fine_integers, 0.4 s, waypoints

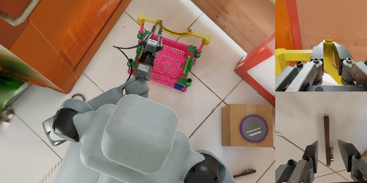R 13 -485 75, 27 -35 -90, 80 60 0, 33. L 501 96 447, 100 6 1, 6 -100 -1, 15. Camera 1 -3 1792, 15 6 -99, 37 -93 0
1278,-48482,7450,12144,24372,-2727,3336,50069,9629,44700,-21796,-533,-21960,1518

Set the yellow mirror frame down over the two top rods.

1246,-48429,7429,12147,24373,-2732,3352,50125,10008,42798,-21489,10,-21957,0
